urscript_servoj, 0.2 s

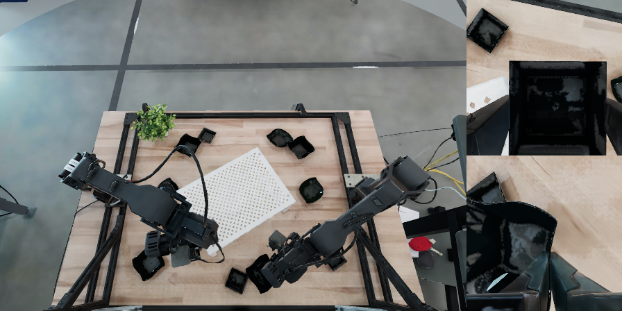R joints 36 103 68 -28 7 82, -235 -108 83, -17 45 -88, 63 -63 -44, 1. L joints -25 105 104 -78 16 52, -203 140 214, -33 -7 -94, -20 98 0, 61. Camera -256 12 930, 43 0 -91, 0 -100 -1
servoj([0.6350, 1.7971, 1.1873, -0.4872, 0.1235, 1.4366]) # right
rq_move(251) # right
servoj([-0.4440, 1.8315, 1.8218, -1.3668, 0.2759, 0.9006]) # left
rq_move(59) # left

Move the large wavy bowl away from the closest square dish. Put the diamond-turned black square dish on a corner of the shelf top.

rq_move(255) # right
servoj([-0.3283, 1.9186, 1.9541, -1.3801, 0.2580, 0.7839]) # left
rq_move(188) # left
